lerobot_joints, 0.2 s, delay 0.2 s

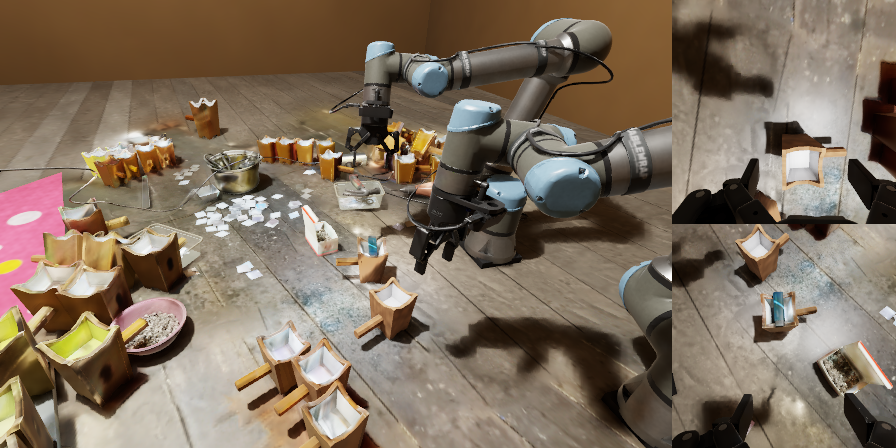R joints -101 -74 -116 -77 107 -82, 369 -409 278, 15 29 -95, 94 -33 5, 87. L joints -115 -84 -114 -67 94 -140, 358 -14 220, 11 5 -99, 90 42 12, 87. Camera 686 498 681, -20 -82 -53, -97 23 0
{"right_j1.pos": -101.5, "right_j2.pos": -73.7, "right_j3.pos": -115.5, "right_j4.pos": -76.6, "right_j5.pos": 107.0, "right_j6.pos": -82.0, "right_grip.pos": 99, "left_j1.pos": -115.1, "left_j2.pos": -83.9, "left_j3.pos": -114.4, "left_j4.pos": -66.7, "left_j5.pos": 93.7, "left_j6.pos": -140.1, "left_grip.pos": 99}

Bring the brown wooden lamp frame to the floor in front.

{"done": true}
